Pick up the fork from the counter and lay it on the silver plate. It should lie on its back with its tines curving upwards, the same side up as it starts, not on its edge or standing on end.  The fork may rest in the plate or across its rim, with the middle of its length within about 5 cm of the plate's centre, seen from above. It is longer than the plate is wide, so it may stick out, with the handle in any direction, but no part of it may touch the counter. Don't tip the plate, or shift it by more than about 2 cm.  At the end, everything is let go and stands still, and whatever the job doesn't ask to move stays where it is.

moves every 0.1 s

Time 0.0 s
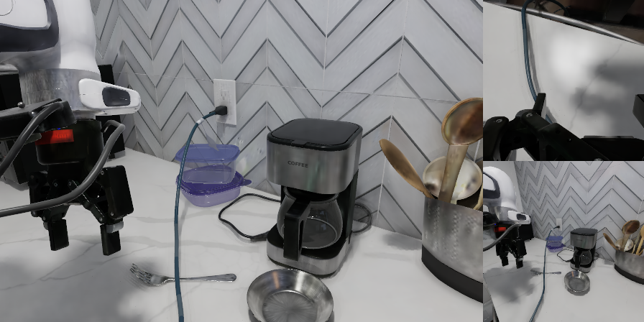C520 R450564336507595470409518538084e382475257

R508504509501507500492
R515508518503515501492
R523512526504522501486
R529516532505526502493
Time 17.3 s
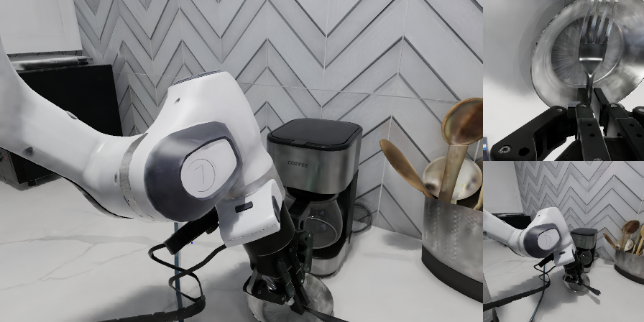C520 R520593344537593499568473568007e410485280

R507494505502497500494
R507494505502498500494
R507494505502498500494
R505496504
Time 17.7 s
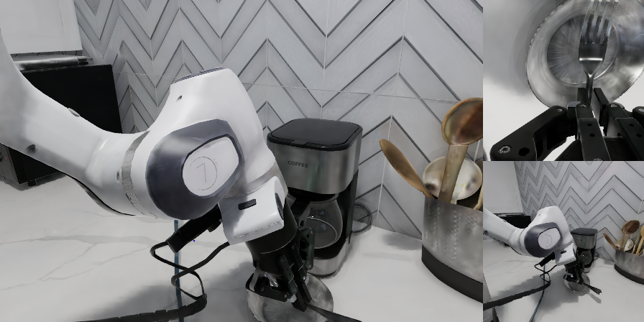C520 R521592345537593500568473568007e410485280

R504498503
R501500502
hold
hold
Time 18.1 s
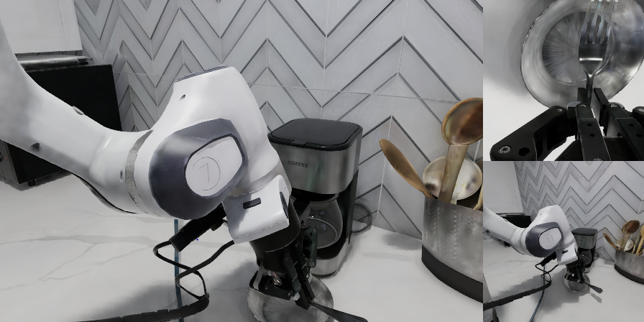C520 R522591345537593502567472569007e411485281

hold
hold
hold
hold
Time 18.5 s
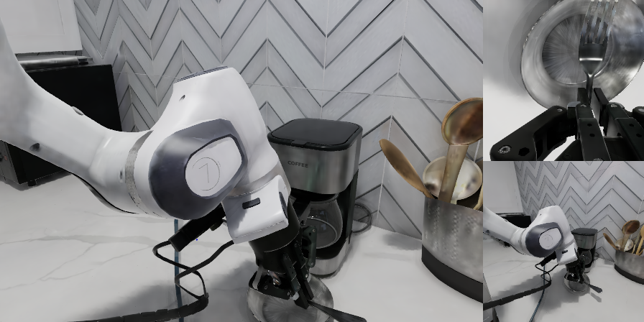C520 R522592346537593502567472569007e411485281

hold
R501504497
R502508495
R501511495
R500513496
R498512498
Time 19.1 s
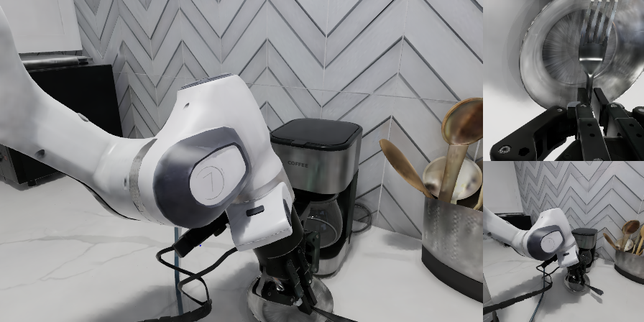C520 R523594345537593502567472569007e412486281

R497511498
R497507498500500500517
R497505498500500500517
R496503498501500500516
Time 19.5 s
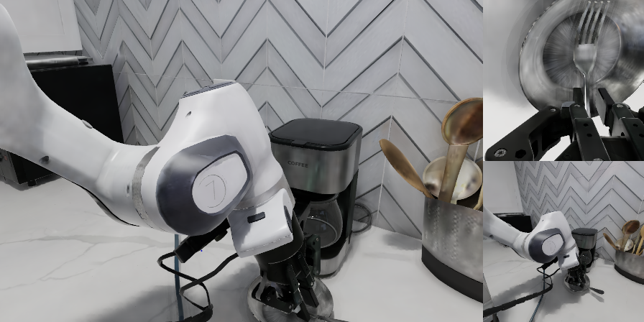C520 R523596345537593502567472569020e413486282

R496502497501500500507
R496502497
R496502497
R496502497
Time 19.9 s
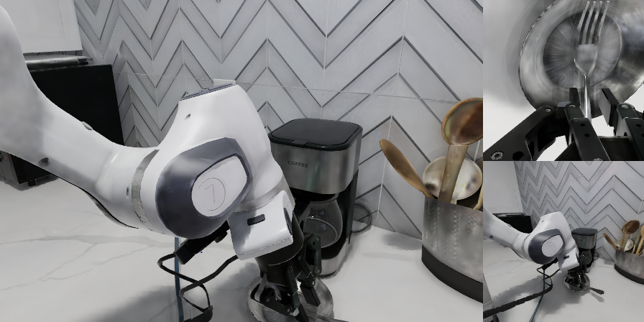C520 R523596345537593502567472569024e413486282

R496500498
R497499498
R498498498
R498497499
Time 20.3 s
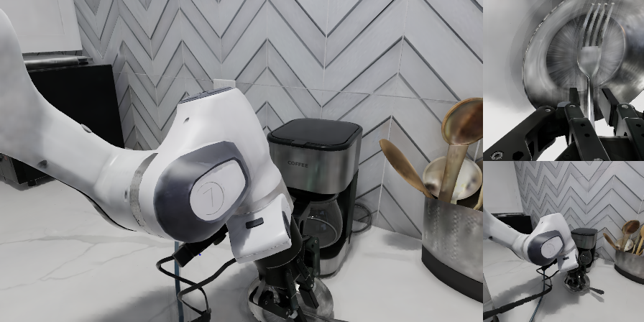C520 R523597345537593502567472569024e412486281

R497479496
R496462494
R489445483499500500519
R482434472498500501519
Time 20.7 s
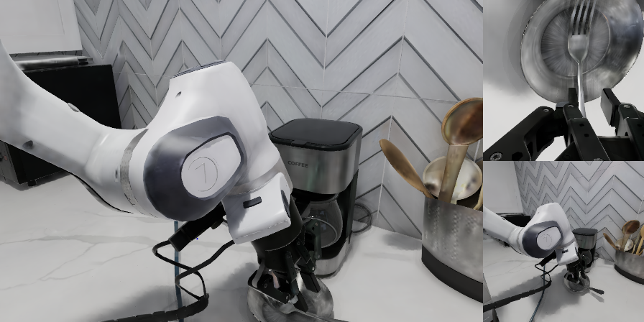C520 R523587344538592504566470568031e409483278

R483450474498500501516
R485471480498500501507
R490491487
R494504492497501502500
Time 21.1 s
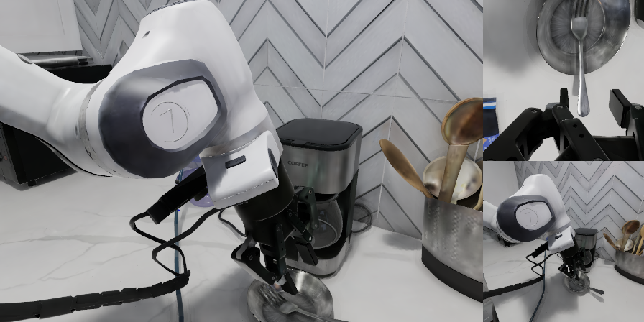C520 R519575339539592505566469568043e402479271

R498507495497501502500
R500505496497501501500
R502502498
R503501499
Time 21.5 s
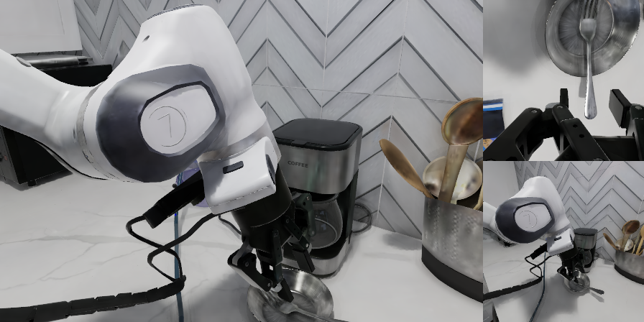C520 R518577338537593503567471568043e402479270

R504500500
R504499501
R504499502
R504499502
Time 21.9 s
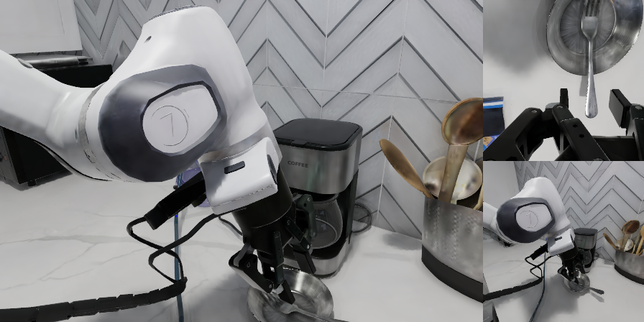C520 R518577337537593502566472569043e403479271

R502499502
R501499502
hold
hold
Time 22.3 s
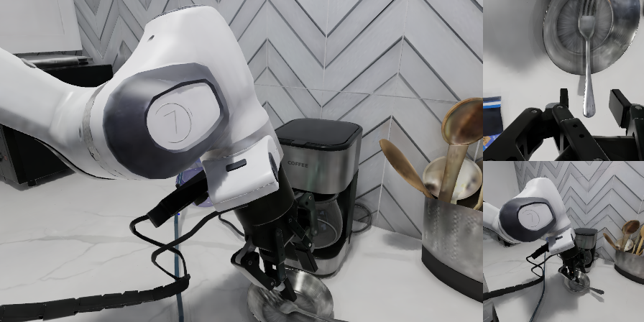C520 R519577338538593502567472569043e403479271

hold
hold
hold
hold
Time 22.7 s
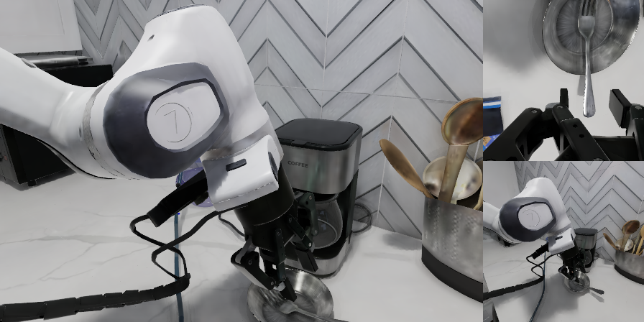C520 R519577338538593502567471568043e403479271

hold
hold
hold
hold
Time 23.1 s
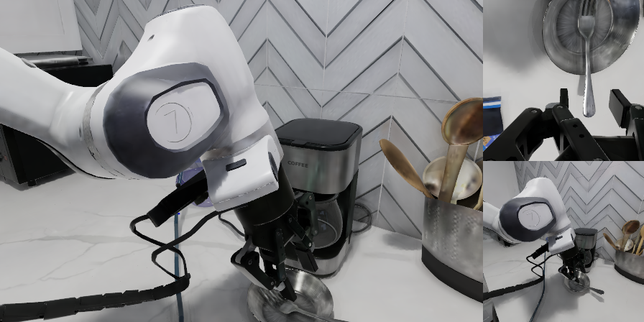C520 R519577338538593502567471568043e403479271

hold
hold
hold
hold
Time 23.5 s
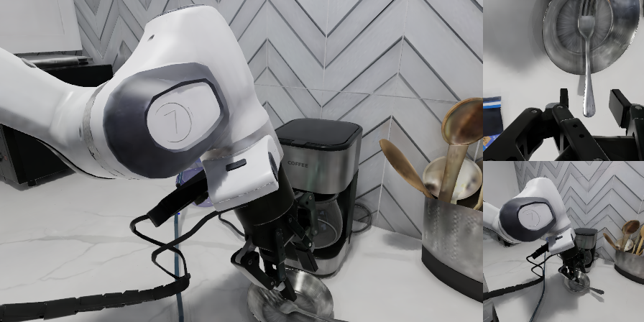C520 R519577338538593502567471568043e403479271

done
